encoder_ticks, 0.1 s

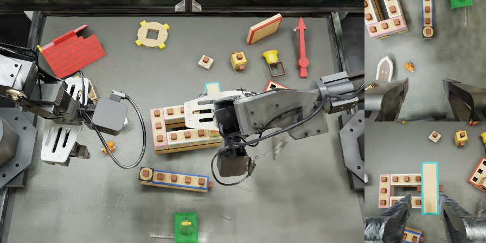R joints 12 10 1 -32 81 -79, 37 -54 208, 49 11 -87, 14 -99 -5, 35. L joints -10 -22 30 1 70 0, -42 190 202, -6 -22 -97, -99 13 3, 47. Camera -267 12 839, 38 0 -92, 1 -100 0
2179,2156,2056,1681,2975,1152,35,1930,1801,2391,2055,2843,2046,47

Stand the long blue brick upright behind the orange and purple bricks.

2160,2131,2075,1671,2925,1184,34,1930,1801,2391,2055,2843,2046,47
